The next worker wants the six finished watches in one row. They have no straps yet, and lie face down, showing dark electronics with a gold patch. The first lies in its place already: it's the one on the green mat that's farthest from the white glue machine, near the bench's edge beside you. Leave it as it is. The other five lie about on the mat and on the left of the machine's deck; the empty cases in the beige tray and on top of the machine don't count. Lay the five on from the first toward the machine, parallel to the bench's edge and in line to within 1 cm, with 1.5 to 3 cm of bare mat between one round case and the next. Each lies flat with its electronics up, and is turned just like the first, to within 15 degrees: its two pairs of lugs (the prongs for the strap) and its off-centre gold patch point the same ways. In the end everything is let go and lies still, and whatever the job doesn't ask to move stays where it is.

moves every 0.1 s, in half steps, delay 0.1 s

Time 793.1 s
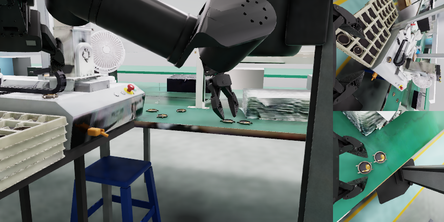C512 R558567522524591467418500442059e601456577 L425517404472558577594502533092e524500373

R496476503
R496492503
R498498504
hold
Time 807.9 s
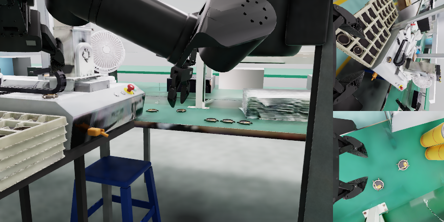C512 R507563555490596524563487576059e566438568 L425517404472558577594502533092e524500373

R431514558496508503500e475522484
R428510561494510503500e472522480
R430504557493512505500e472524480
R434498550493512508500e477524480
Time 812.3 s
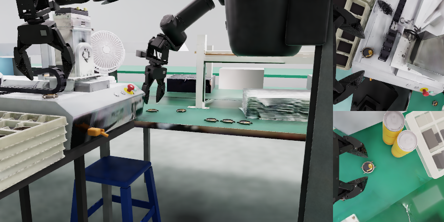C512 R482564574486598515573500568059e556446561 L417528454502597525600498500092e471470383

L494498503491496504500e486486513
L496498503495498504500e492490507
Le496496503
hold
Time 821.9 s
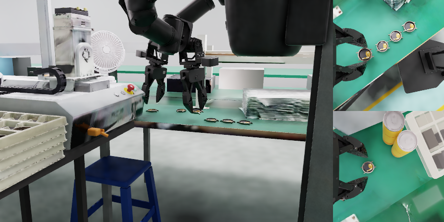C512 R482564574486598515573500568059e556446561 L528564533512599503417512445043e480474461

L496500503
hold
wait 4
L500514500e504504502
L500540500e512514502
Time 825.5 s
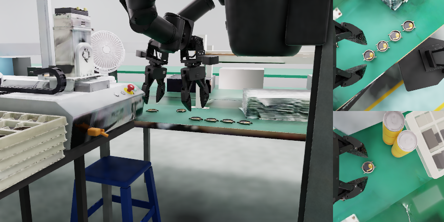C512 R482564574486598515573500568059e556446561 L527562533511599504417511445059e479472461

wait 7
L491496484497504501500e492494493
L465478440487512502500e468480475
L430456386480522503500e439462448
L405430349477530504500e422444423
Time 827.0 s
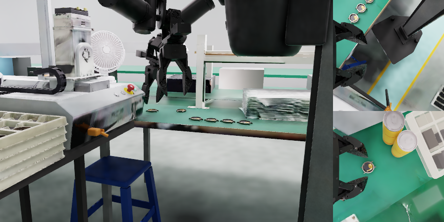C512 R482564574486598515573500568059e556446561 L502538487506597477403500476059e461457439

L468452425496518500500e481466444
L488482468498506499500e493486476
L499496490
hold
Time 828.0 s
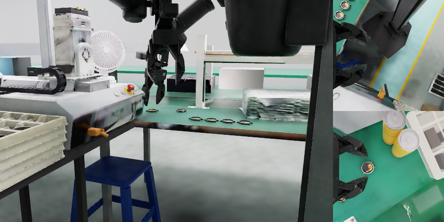C512 R482567573486598515573500568059e556449560 L498532477504596474401500483059e457451430

R501516503e511530504
R501516498
R501514498
R500514500
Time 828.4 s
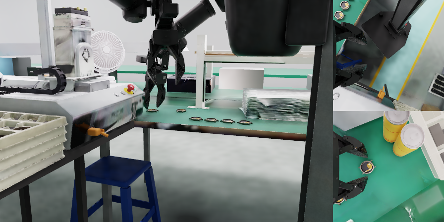C512 R482570574486598515573500568059e557453559 L498532477504596474401500483059e457451430

R500516500
R502510501
R502504501
hold
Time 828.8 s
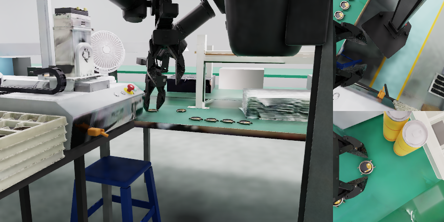C512 R482572574486598515573500568059e556455559 L498532477504596474401500483059e457451430

Re507506504
Re507506504
hold
hold
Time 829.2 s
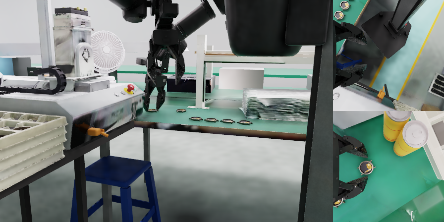C512 R482572573486598515573500568059e557456559 L498532477504596474401500483059e457451430

hold
R499500502500500500473
R502500501500500500473
R503500499500500500479
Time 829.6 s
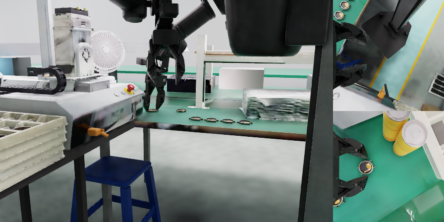C512 R482572574486598515573500568045e557456559 L498532477504596474401500483059e457451430

R501500498500500500488
R499500497500500500488
R500500500500500500488
R500484500
R498466499
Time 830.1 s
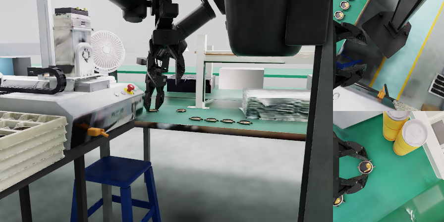C512 R483572573487598515573499568045e557454560 L498532477504596474401500483059e457451430

R495454502
R495454502
R497472501
R496488503
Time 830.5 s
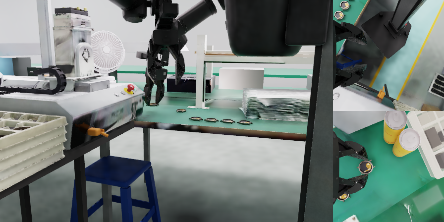C512 R482564573486598515573500568045e559451562 L498532477504596474401500483059e457451430

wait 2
Re504498502
R498498504504494502490e504496505
R499498506505488503490e506492506
R497498505507482504490e506490506
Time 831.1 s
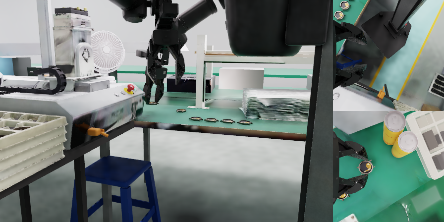C512 R482564574484597517570499571045e560450563 L498532477504596474401500483059e457451430

R496498507511476506490e507488508
R497498505511470506490e509486509
R499496502511466504490e510486510
R498494499513462505490e510484510
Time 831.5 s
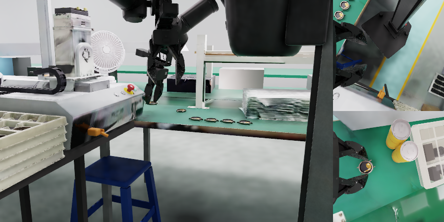C512 R481563576477595521553495584045e561447564 L498532477504596474401500483059e457451430

R499496490512458507490e512482511
R503496486511454504490e512482511
R507498479512450502490e512480511
R510496474510448503490e515480510
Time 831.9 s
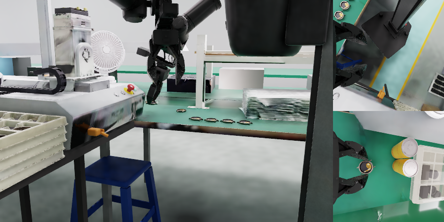C512 R480563573466592519522488597045e564444567 L498532477504596474401500483059e457451430

R517498466509448500490e517480511
R524498465510446499490e515480510
R530502455506446497490e515478510
R538502457505448496490e518480510
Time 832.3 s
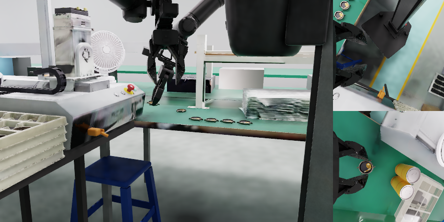C512 R485562565460591510483482597045e567440569 L498532477504596474401500483059e457451430

R543502455506448494490e518480510
R546502457506448494490e518480510
R549502456504452493490e516480509
R551502462504456493490e516482509
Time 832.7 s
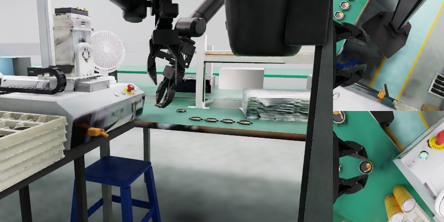C512 R494563556462593499447480582045e570436570 L498532477504596474401500483059e457451430

R550500463504458493490e515484506
R550500468504462493490e515486506
R545500472504468493490e513488505
R539500478503474495490e511490504
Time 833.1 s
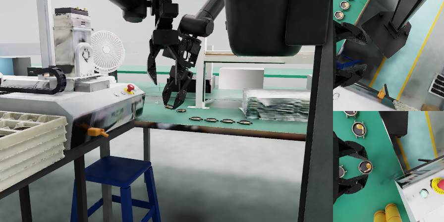C512 R503563549469595492425481563045e573433572 L498532477504596474401500483059e457451430

R532498483502478496490e508490502
R525498488502484496490e506492501
R514500492502490496490e504496502
R506500497e502500501
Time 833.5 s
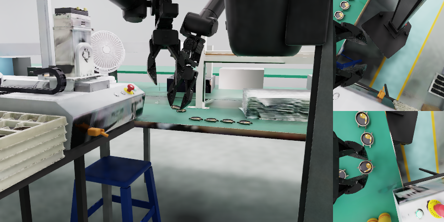C512 R508563547472596490418482554045e574432572 L498532477504596474401500483059e457451430

hold
hold
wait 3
R494500494497496501490e498502499
R480500482496482503490e489502496
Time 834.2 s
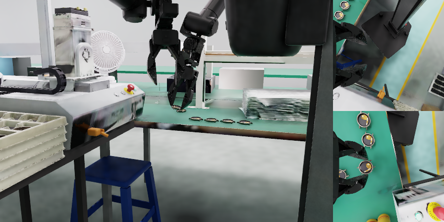C512 R508563545472595488417482552045e573432572 L498532477504596474401500483059e457451430

R467500473496466503490e473502487
R470502463496450500490e462500481
R485504465498436495490e456502476
R512508475504430489490e455502473
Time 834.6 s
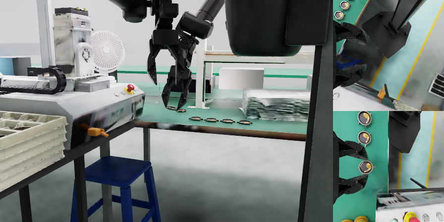C512 R503563537480595476403484519045e567432569 L498532477504596474401500483059e457451430

R532512492509430484490e456502471
R543512510512436479490e462504474
R540510522512450482490e470504479
R523506520510470490490e483502486
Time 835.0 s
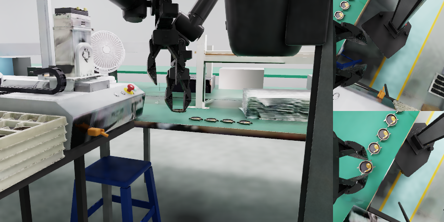C512 R511565536504597478404497472045e560433564 L498532477504596474401500483059e457451430

R509502512505490496490e492500493
hold
hold
R496500503
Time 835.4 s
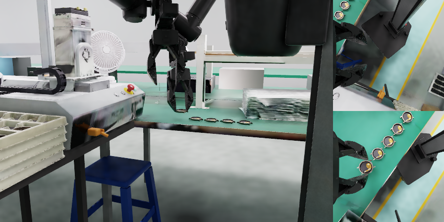C512 R513565538507598480405500468045e559433563 L498532477504596474401500483059e457451430

hold
hold
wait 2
R500514500e496512498
R502542501e491534495
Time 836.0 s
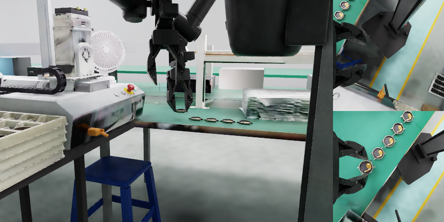C512 R512566538506598480405499468045e558434563 L498532477504596474401500483059e457451430

R504552500e489542494
R507530499e495524497
R503508499
hold
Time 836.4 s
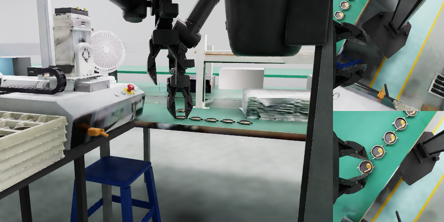C512 R513572538507598480405500468045e557438562 L498532477504596474401500483059e457451430

hold
hold
R500500500500500500516
R500500500500500500516
R500500500500500500513
